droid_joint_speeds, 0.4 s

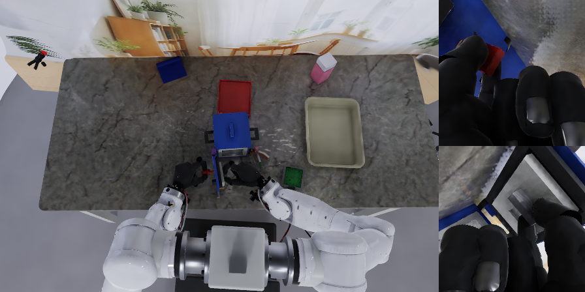R joints -72 -49 12 -88 -20 -14 -38, 299 32 78, -18 97 -18, -98 -18 2, 8, tips -1 -135 206, 3 -143 191, -25 -123 111, 3 -113 108, 6 -116 93. L joints 123 -70 -78 -104 53 -8 15, 314 101 66, 18 -92 -34, 98 19 1, 7, tips 26 146 191, 31 156 179, -4 137 98, 19 125 96, 23 129 78. Camera -14 32 1277, 34 2 -94, 4 -100 0

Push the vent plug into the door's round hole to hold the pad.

[0.00, 0.00, 0.00, 0.00, 0.00, 0.00, 0.00, 1.00, 0.000, 0.000, 0.000, 0.000, 0.000, 0.000, 0.000, 0.000, 0.000, 0.000, 0.000, 0.000, 0.000, 0.000, 0.000, -0.03, -0.05, 0.06, 0.01, 0.05, 0.05, -0.01, 1.00, 0.000, 0.000, 0.000, 0.000, 0.000, 0.000, 0.000, 0.000, 0.000, 0.000, 0.000, 0.000, 0.000, 0.000, 0.000]
